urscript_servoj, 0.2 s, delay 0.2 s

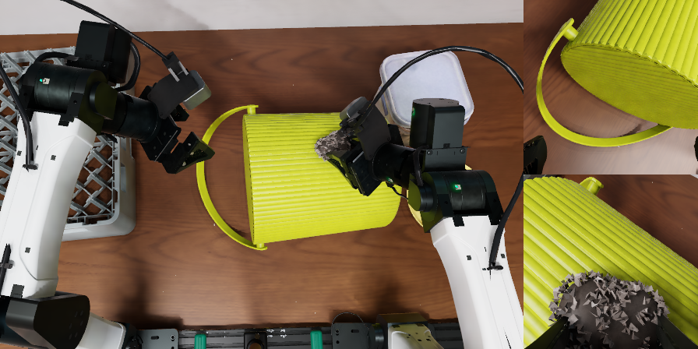R joints 3 71 65 -45 -32 -28, 318 -154 257, 51 55 -67, 69 -72 -7, 44. L joints -11 100 105 -80 36 40, 337 86 289, 11 -60 -79, -84 -48 25, 91. Camera 66 -15 885, 32 -1 -95, -3 -100 0
servoj([0.0462, 1.2467, 1.1257, -0.7895, -0.5637, -0.4972]) # right
rq_move(132) # right
servoj([-0.1948, 1.7466, 1.8365, -1.3979, 0.6238, 0.6905]) # left
rq_move(0) # left

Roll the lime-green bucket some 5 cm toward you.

servoj([-0.1739, 1.2836, 1.1240, -0.8643, -0.6296, -0.6548]) # right
rq_move(151) # right
